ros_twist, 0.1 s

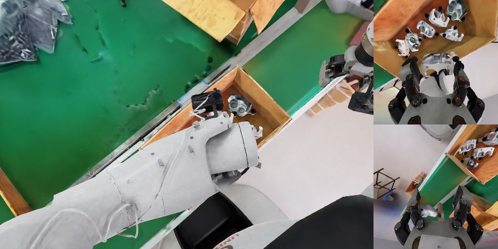R 212 -454 292, -11 13 -99, 75 66 0, 89. L 270 -154 227, 10 -21 -97, -42 -89 15, 80. Camera 229 -9 958, 18 -13 -98, -60 -80 0

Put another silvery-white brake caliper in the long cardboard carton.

right_twist: {linear: {x: 0.000, y: 0.000, z: 0.000}, angular: {x: 0.00, y: 0.00, z: 0.00}}
right_gripper: {position: 0.088}
left_twist: {linear: {x: -0.017, y: -0.010, z: -0.239}, angular: {x: -0.02, y: 0.06, z: 0.02}}
left_gripper: {position: 0.039}
